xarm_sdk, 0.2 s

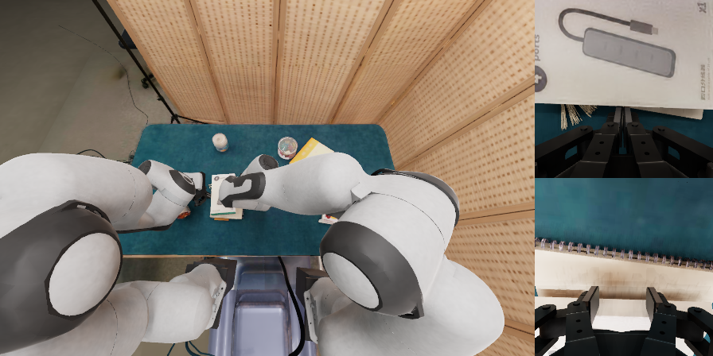R 384 165 50, -8 42 -90, -98 -18 0, 45. L 355 306 57, 6 -28 -96, -98 -21 0, 1. Camera 158 8 846, 37 4 -93, 10 -99 0
right.set_servo_cartesian([383.6, 165.2, 50.5, -179.8, 25.3, -79.3])
right.set_gripper_position(448)
left.set_servo_cartesian([354.8, 305.6, 57.2, -179.8, -16.4, -77.9])
left.set_gripper_position(15)

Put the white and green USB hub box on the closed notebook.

right.set_servo_cartesian([379.8, 182.7, 45.3, -180.3, 26.3, -79.4])
right.set_gripper_position(450)
left.set_servo_cartesian([356.1, 275.2, 48.1, -181.2, -19.8, -78.5])
left.set_gripper_position(3)
